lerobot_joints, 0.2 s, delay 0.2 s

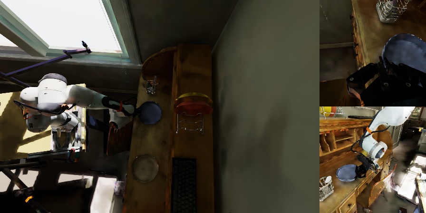R joints 3 33 -5 -123 102 146 14, 597 39 30, 44 50 -74, 88 -42 24, 4. Camera 739 -320 1270, 3 28 -96, 99 -13 0
{"j1.pos": 2.8, "j2.pos": 32.6, "j3.pos": -5.4, "j4.pos": -123.3, "j5.pos": 101.9, "j6.pos": 145.7, "j7.pos": 14.2, "grip.pos": 5}

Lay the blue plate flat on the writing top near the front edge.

{"j1.pos": 2.9, "j2.pos": 32.5, "j3.pos": -5.6, "j4.pos": -123.2, "j5.pos": 101.0, "j6.pos": 145.7, "j7.pos": 15.3, "grip.pos": 35}
